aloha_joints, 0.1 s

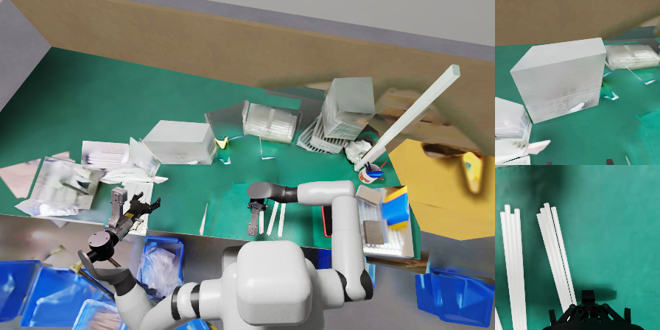R joints 76 16 -109 -89 -12 4 66, 336 -10 8, -1 0 -100, 28 96 0, 0. L joints 22 40 -55 -119 -10 57 -72, 364 423 285, 75 -32 -58, -40 -92 0, 71. Camera 65 42 1227, 39 -2 -92, -10 -100 -2
[0.379, 0.701, -0.959, -2.073, -0.178, 0.996, -1.251, 1.00, 1.322, 0.276, -1.906, -1.557, -0.212, 0.069, 1.159, 0.00]

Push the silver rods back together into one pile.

[0.379, 0.701, -0.959, -2.073, -0.178, 0.996, -1.251, 1.00, 1.329, 0.280, -1.918, -1.561, -0.210, 0.072, 1.151, 0.00]
